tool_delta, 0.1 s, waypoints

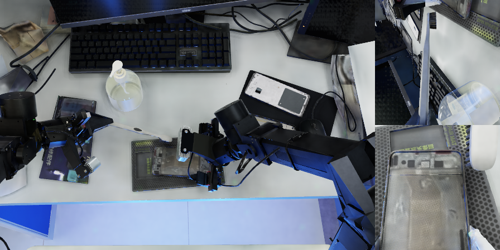R 22 846 269, -65 76 1, 6 4 100, 74. L -165 732 319, 80 46 39, -50 87 1, 7. Camera 866, 1 92 39, 100 -1 0

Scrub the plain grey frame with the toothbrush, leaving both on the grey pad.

R503503505499498498459 L532508505513505495493
